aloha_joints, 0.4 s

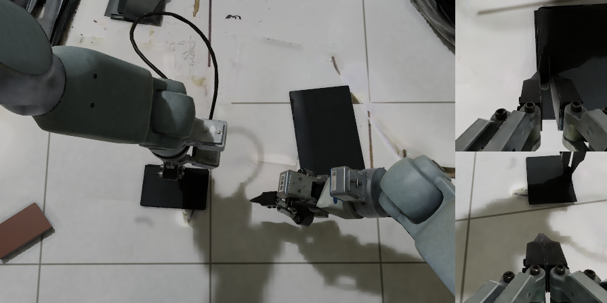R joints -51 58 -18 72 1 5 -47, 336 -15 61, 4 76 -65, 100 -5 0, 0. L joints -13 -77 119 -71 -64 24 14, 397 126 19, 0 0 -100, -100 4 0, 9. Camera 102 18 1187, 27 2 -96, 6 -100 0
[-0.223, -1.350, 2.069, -1.240, -1.122, 0.419, 0.239, 0.09, -0.882, 1.018, -0.306, 1.257, 0.013, 0.082, -0.829, 0.00]

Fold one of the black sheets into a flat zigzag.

[-0.223, -1.347, 2.067, -1.249, -1.122, 0.422, 0.224, 0.26, -0.818, 1.009, -0.325, 1.295, -0.045, -0.026, -0.858, 0.15]
